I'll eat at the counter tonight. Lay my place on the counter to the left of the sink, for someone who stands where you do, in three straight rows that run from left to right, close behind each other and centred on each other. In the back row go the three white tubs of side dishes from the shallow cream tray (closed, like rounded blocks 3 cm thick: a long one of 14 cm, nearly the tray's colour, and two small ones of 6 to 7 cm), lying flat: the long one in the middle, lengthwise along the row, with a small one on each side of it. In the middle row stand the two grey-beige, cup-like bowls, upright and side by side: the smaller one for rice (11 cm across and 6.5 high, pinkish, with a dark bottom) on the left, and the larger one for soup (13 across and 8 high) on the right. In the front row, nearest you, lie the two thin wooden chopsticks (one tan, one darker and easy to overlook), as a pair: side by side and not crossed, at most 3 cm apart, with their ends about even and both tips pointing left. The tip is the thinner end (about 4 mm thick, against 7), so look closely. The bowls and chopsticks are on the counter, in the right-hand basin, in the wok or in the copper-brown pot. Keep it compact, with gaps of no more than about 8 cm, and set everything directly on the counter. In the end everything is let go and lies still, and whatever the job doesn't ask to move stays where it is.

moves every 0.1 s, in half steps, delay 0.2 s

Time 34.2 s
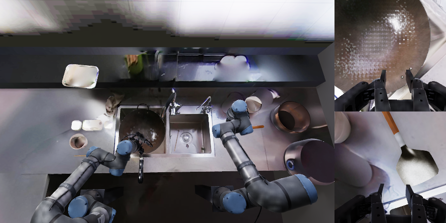C572 R619824347515599506460511409041 L462833299514597519574503433038

R636502559497508490500 L647508507499470496500
R634504557497508492500 L647512509500470498500
R630504558497508492500 L645514511498472498500
R603506544497506494500 L642526516498472498500
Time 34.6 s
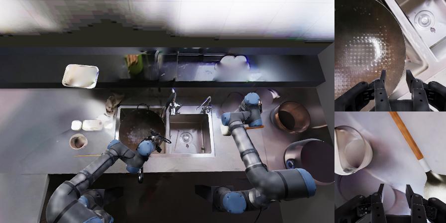C572 R643824358521598504456513411041 L488834301511597521585501447038

R580504533497504494500 L640536518500472498500
R538504515 L631556526500472500500
R517504508 L628566530498474500500
R500504498 L610586537496478501500
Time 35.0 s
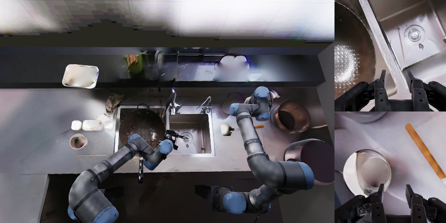C572 R661824366524597502453513413041 L513839304509597522593500463038

R498504500 L598598538496482501500
L561612534492488503500
L535614531488492504500
L504610526482496505500
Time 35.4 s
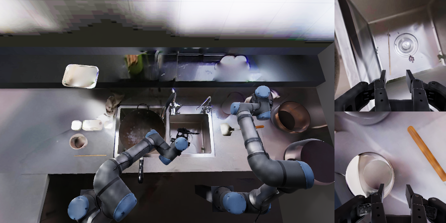C572 R662824366525597501453513413041 L533854311505598521597500476038

L492602529480498505500
L488584526480500505500
L487570524482500503500
L494540515488500502500
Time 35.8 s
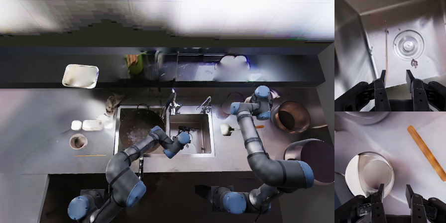C572 R662824366525597501453513413041 L534873315502599511598500478038

L495518507
hold
hold
hold
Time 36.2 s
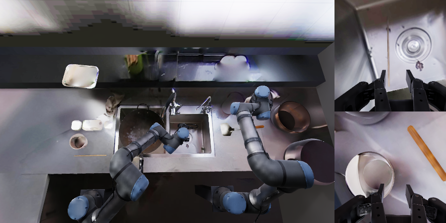C572 R662824366525597501453513413041 L533880318501600505598500478038

hold
R510528501 L500518516
R519554503 L501536532
R525580503 L502566558502500500492
R522582501 L504582570502500500492
R518568497 L504588570500500500493
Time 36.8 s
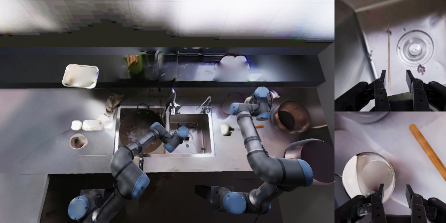C572 R664830367525597501453513413041 L533884321501600505598500478038

R514550498 L503584560
R506524499500500500460 L501570538
R504510499500500500460 L501562524
R500500498500500500463 L501544510
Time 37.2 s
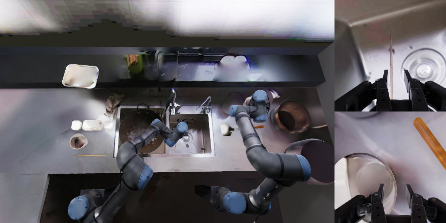C572 R666841367525597501453513413039 L534898333501600505598500478030

R502500498500500500479 L501536504
R500500498500500500494 L500518500500500500470
R500500498500500500494 L500508500500500500470
R500474498500500500494 L502500502500500500470
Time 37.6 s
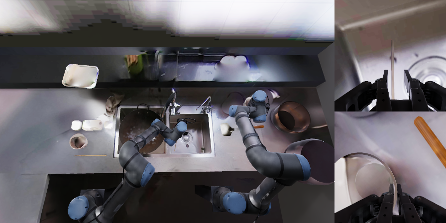C572 R667842367525597501453514413007 L534906335501600505598500478030

R500448498 L502500500500500500486
R500428500
R500426502
R500452502 L504472499
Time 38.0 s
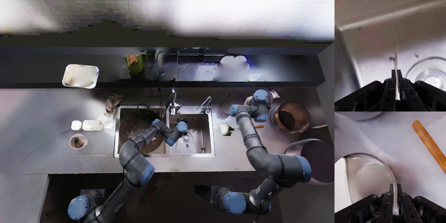C572 R667837367525597501453513413007 L534906335501600505598500478004

R500476502 L508444497
R500496502 L514420496
L516420496
L512448498
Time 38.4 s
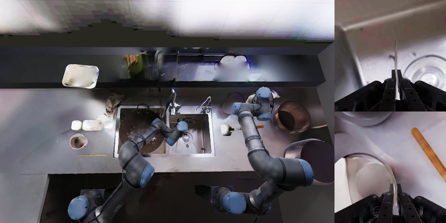C572 R667830367525597501453513413007 L535901335501600505598500478004

L506472501
L502492502
L502494502
L502494502
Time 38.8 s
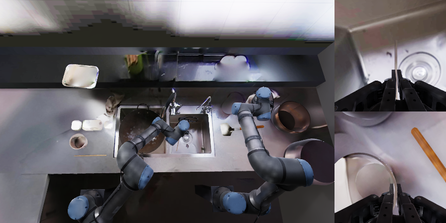C572 R667830367525597501453513413007 L536894334501600505598500478004

L502494502
L500496500
hold
hold
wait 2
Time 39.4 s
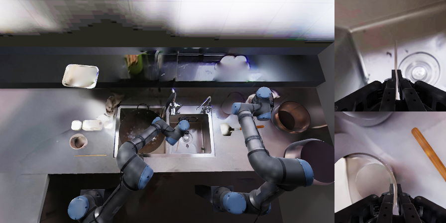C572 R667829367525597501453513413007 L536893334501600505598500478004

L504472501512484498496
L508446503522468497496
L514412500532448497496
L514402498534442499496
L511388478531428504496
L506382461525418504496
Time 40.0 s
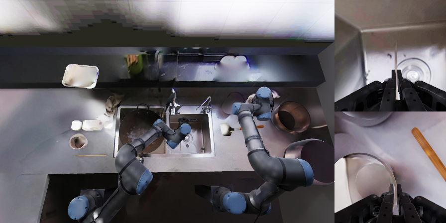C572 R667829367525597501453513413007 L538883335500598518600500500004

L497376440515406504496
L488374433511402505496
L455388430502406502496
L431400431500410498496
